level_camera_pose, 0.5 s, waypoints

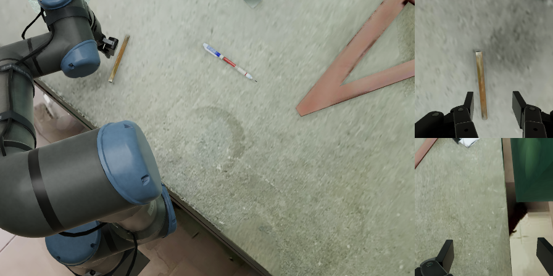R 403 852 35, 32 88 35, 76 -2 -65, 88. L -266 1153 580, 7 99 9, -94 4 34, 45. Camera 1262, 0 96 29, 100 0 0
R601713259532588535576498435088 L433788395507599509406504534045

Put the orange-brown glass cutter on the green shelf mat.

L441788403500600500404500529045
